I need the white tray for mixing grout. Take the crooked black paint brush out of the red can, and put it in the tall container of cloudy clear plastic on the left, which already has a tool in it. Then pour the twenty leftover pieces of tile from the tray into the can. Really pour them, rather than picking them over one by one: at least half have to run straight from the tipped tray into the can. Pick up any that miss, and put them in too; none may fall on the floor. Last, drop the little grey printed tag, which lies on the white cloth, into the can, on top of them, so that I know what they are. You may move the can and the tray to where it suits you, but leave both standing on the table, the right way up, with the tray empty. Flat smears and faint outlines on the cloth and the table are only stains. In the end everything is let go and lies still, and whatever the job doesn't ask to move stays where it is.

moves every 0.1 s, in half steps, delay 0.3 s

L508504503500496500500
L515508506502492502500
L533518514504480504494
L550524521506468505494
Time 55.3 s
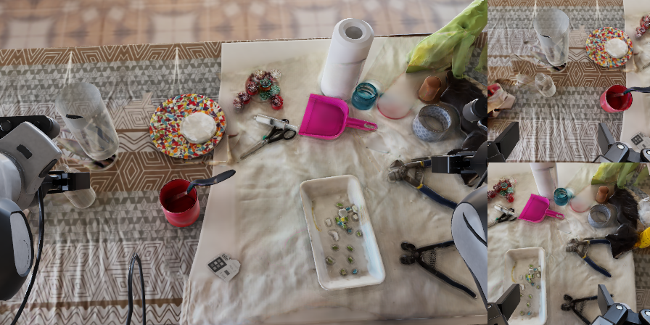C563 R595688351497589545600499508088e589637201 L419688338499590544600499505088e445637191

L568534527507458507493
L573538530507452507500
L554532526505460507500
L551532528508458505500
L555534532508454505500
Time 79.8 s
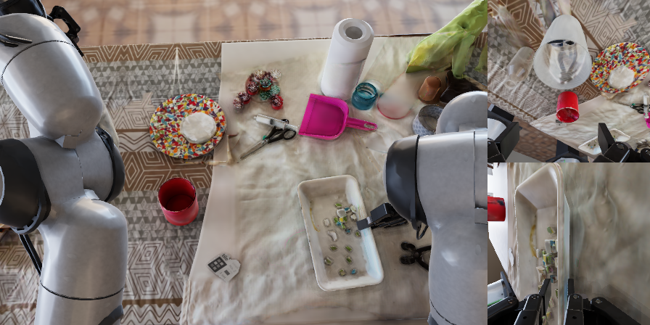C563 R570773351420559486558581510018e573633318 L408698403537588471564499577088e434650323

R493490505500504502491
R497492506502502502491
R500494504
R502496502
R504498500
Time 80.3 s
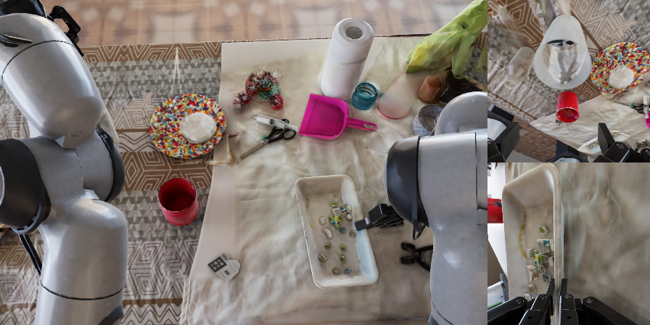C563 R568773351421559486558581509008e573633317 L408698403537588471564499577088e434650323

hold
R500492498
R498484498
R484464496498496498491
R474446497496492498491
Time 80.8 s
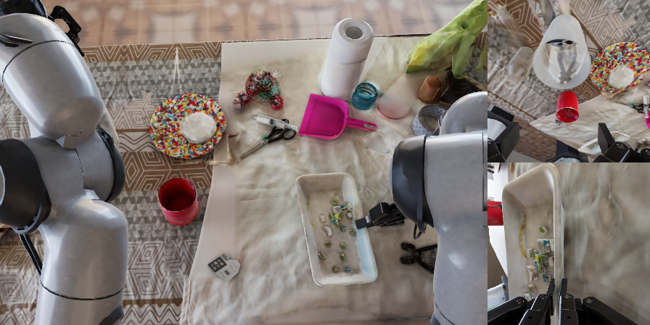C563 R568772352420559488558581509008e574632316 L409698403537588471564499577088e434650323

R448424495495486493491
R426408492493480489491
R403398490491476487491
R389394486491474487491
R383398484492474485491
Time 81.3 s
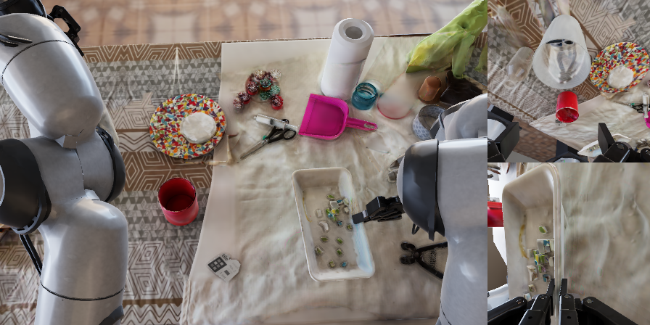C563 R564766353420559486558581509008e575627311 L409698403537588471564499577088e434650322

R383406484492474485491
R393426483492474485491
R403444486491476487491
R414460491492476485491
R420474496492476483491
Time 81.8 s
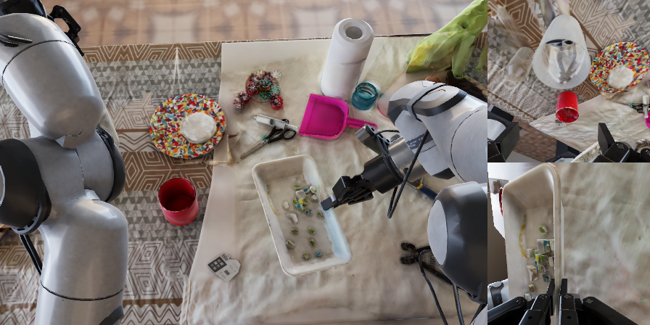C563 R543747353427563472561578514008e578616294 L409698403537588471564499577088e435650322

R418482497490476483491
R420486498490476483491
R440494496492480485491
R450502495489480487491
R460506496489480487491
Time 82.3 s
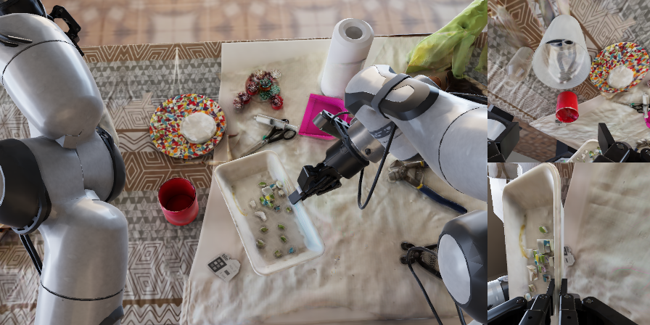C563 R525738353434565463563575519008e578614288 L409698403537588471564499577088e435650322

R464510496489482487491
R468512495489482487491
R473512493489482487491
R479514492491484489491
R483514492491486489491
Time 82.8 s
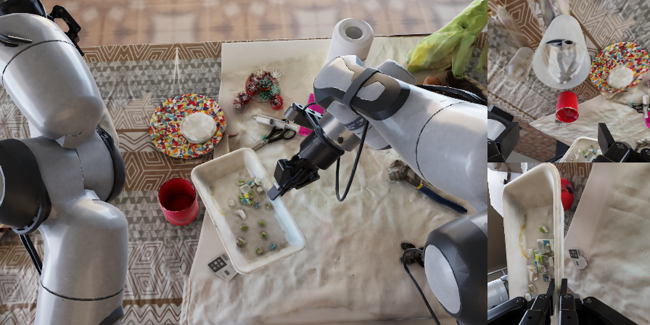C563 R514734353438567458565573522008e574615289 L409698403537588471564499577088e435650322

R485514492491486489491
R485512490491486491491
R485512490491486491491
R489514491491486491491
R493516491491488489491
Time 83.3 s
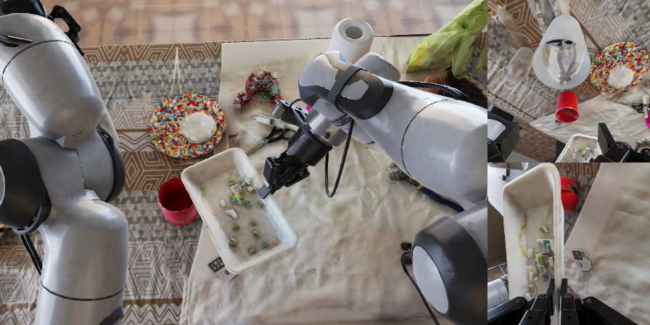C563 R510733353441567456565572523008e572616290 L409698403537588471564499577088e435650322

R499518492491488491491
R501518490491488491491
R501518488491488491491
R503518490493490491491
R503518492495492491491
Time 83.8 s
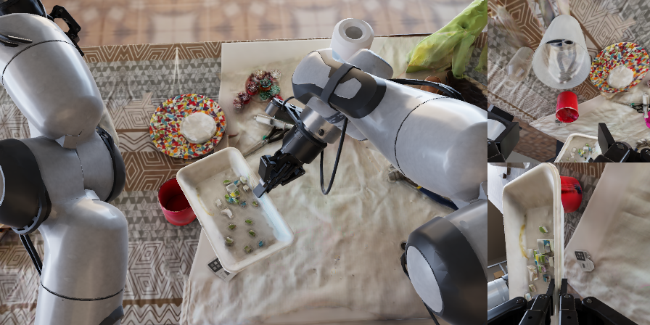C563 R508733354442567454565572523008e570617290 L409698403537588471564499577088e435650322

R502514496497494494491
R502508498
hold
R502496502
R502494500
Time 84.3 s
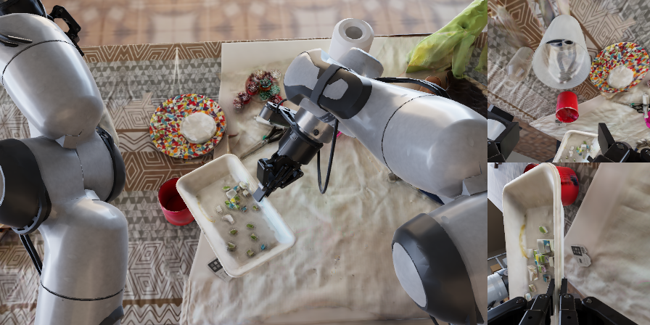C563 R508735352447568450567570524008e567618292 L409698403537588471564499577088e435650322

R502494498
R500496496
R498496496
R498496496
R498496496
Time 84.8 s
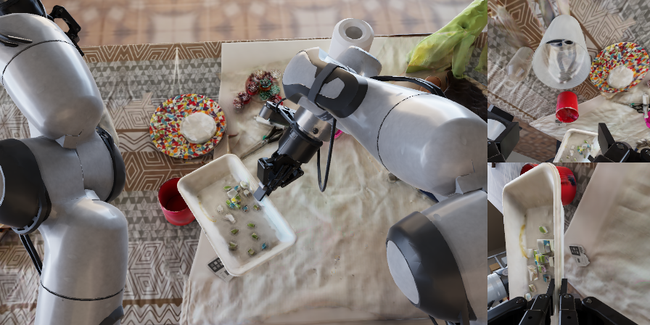C563 R508735353448568449567570524008e566619293 L409698403537588471564499577088e435650322

R498496496
R498496496
R498496496
R500498496
R501500494
R500500496
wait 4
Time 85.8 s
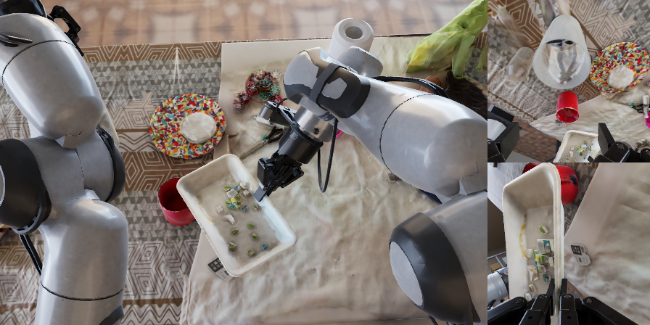C563 R508735352447568449567570524008e567618292 L409698403537588471564499577088e435650322

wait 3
R500504500500502498491
R500504496500504496491
R499506486499508488491
R498508478500512484491
R495508469500516478491
R492506461501520476491
R490500461498520478491
R490496461498520480491
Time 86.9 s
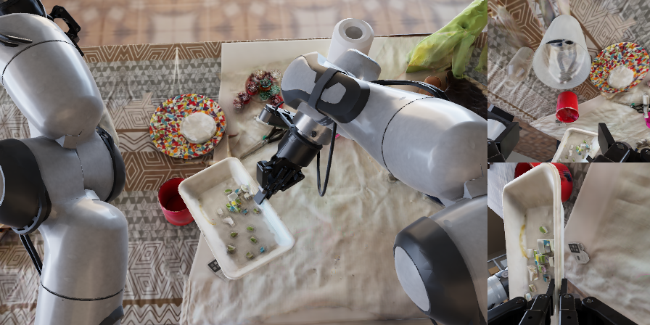C563 R508736350449570450572566521008e568617291 L409698403537588471564499577088e435650322

R489490469498520484491
R489488475497518486491
R486486478495518489491
R486486480495516489491
R486488482495516489491
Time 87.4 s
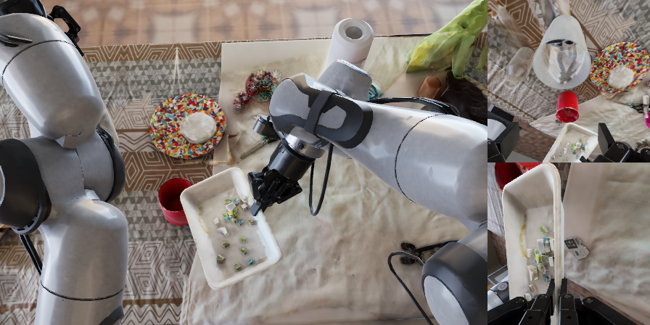C563 R506736344454576454582556511008e573614285 L409698403537588471564499577088e435650322

R486488482495516489491
R484488482495516489491
R484488482495516489491
R484488482495516489491
R484488482495516487491
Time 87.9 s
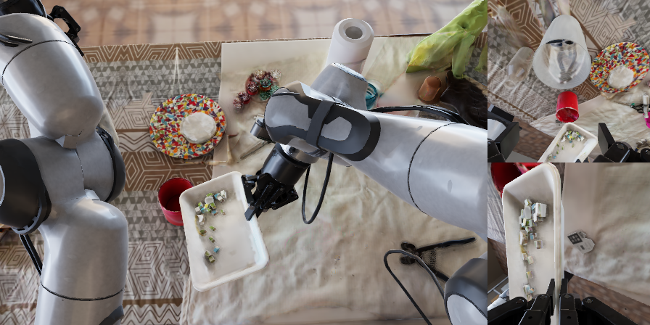C563 R503733340455577455586551500008e577612281 L409698403537588471564499577088e435650322

R482490484495518487491
R479490486495518487491
R477490486495516489491
R477490486495516489491
R477490488497516490491
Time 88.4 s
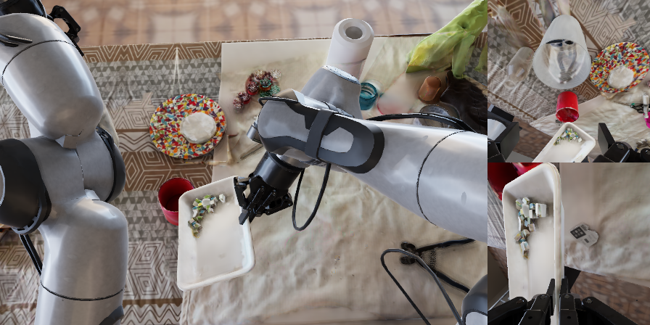C563 R500730337456579457589544490008e579612278 L409698403537588471564499577088e435650322

R477492488497516488491
R477492486497516488491
R477490486495516487491
R477490486495518489491
R477492488495518489491
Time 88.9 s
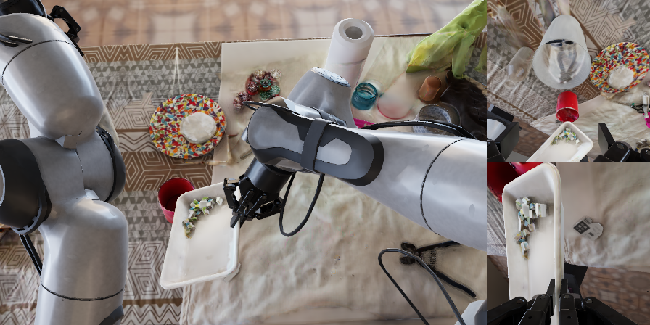C563 R496728335457580458590538480008e581611276 L409698403537588471564499577088e435650322

R475492489495518489491
R475492489495516489491
R475492493493516489491
R472492495493518489491
R470492501493518491491
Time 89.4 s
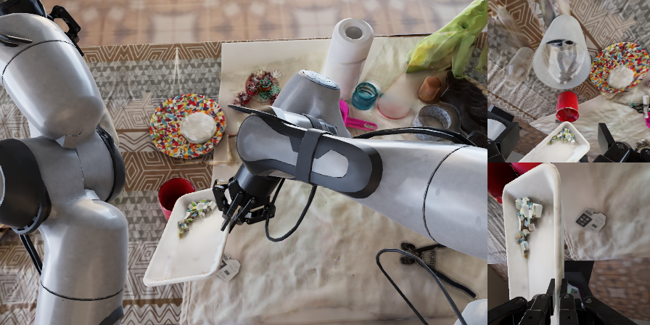C563 R491725331458582460590530469008e582611275 L409698403537588471564499577088e435650322

R468490503491520491491
R465490504491520491491
R463490504489520493491
R461490506489520493491
R459490506489520493491
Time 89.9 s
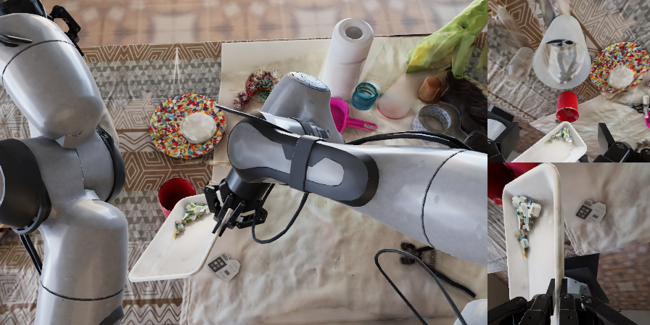C563 R488723329459582460588524459008e582611274 L409698403537588471564499577088e435650322

R457492506487520493491
R455492505486520495491
R453494507485520494491
R451496509483520494491
R450496513480520496491
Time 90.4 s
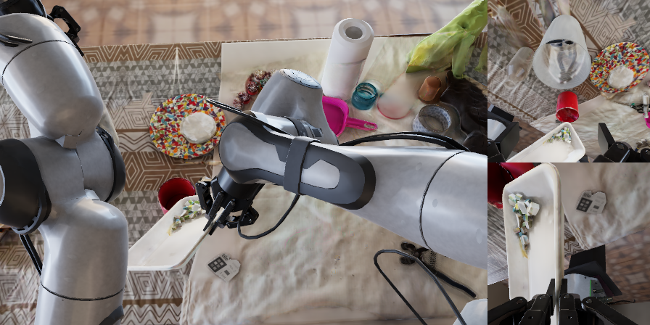C563 R484720329459582461583517448008e581611274 L409698403537588471564499577088e435650322

R450496513480518496491
R450496513478518496491
R450494513478518496491
R450494513476518495491
R450494513476518495491
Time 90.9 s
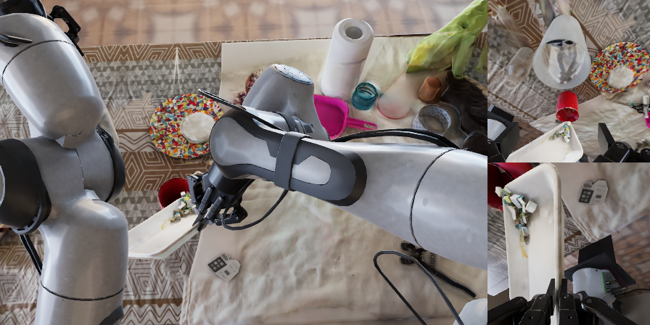C563 R479718330457581461577510437008e579611274 L409698403537588471564499577088e435650322

R450494517476520495491
R450494521474520495491
R451494525474520495491
R453494529472522495491
R454494535470522497491
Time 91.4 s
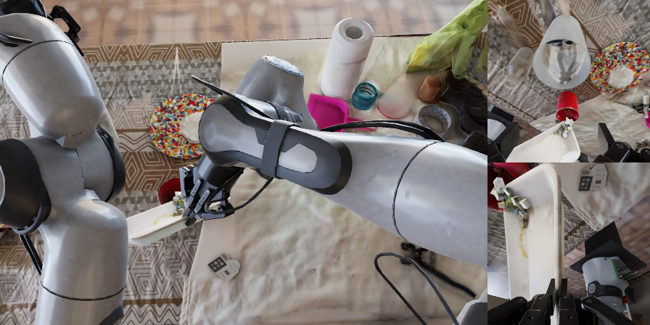C563 R473715332455579458568500426008e575612277 L409698403537588471564499577088e435650322

R456494538470522497491
R459494544468522497491
R461496548466522496491
R462496550466520498491
R466498551468518501491
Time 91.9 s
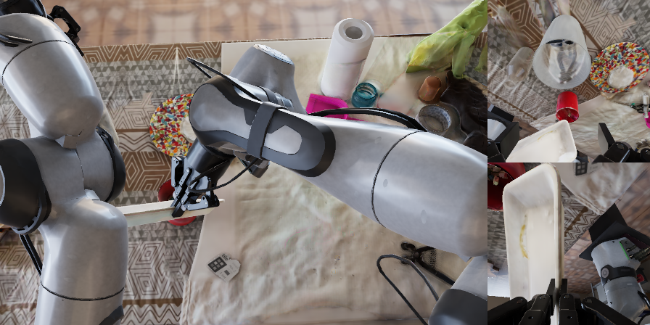C563 R468713334452575455558489419008e570613279 L409698403537588471564499577088e435650322

R471500547470514503491
R473500541474512503491
R476500538476510503491
R476500534477508504491
R479500532479508504491
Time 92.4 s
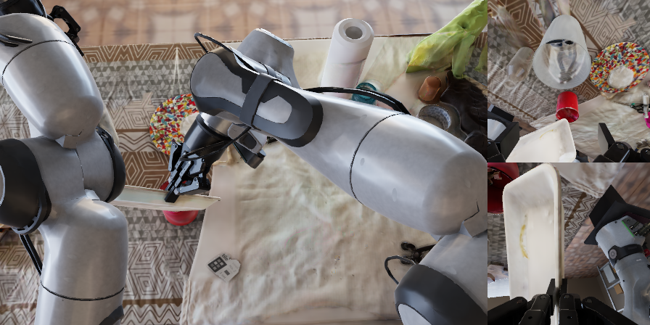C563 R464711341447568450546473415008e564616285 L409698403537588471564499577088e435650322

R479500530481508504491
R481500528481506504491
R482502522485504504491
R482504518489502505491
R484504514491502505491
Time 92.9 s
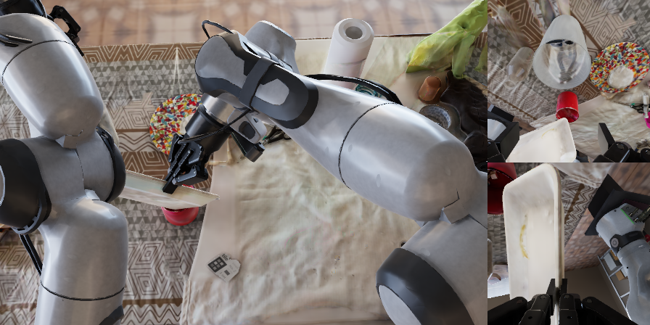C563 R463710345444563447541466416008e561618289 L409698403537588471564499577088e435650322

R485504512492500503491
R485502510492500503491
R485504510492500503491
R487506513494500503491
R491508509
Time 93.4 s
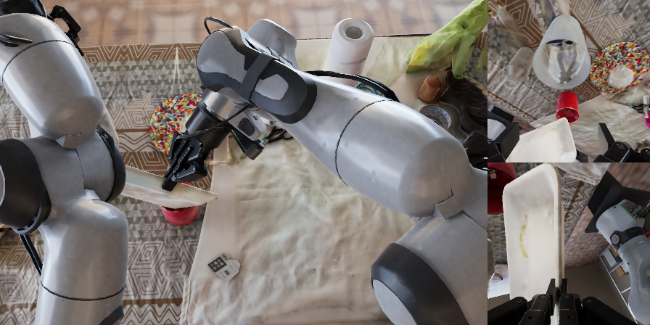C563 R463709347443562446540463416008e560619290 L409698403537588471564499577088e435650322

R495504506
hold
R502496500
R502494498
R504496498
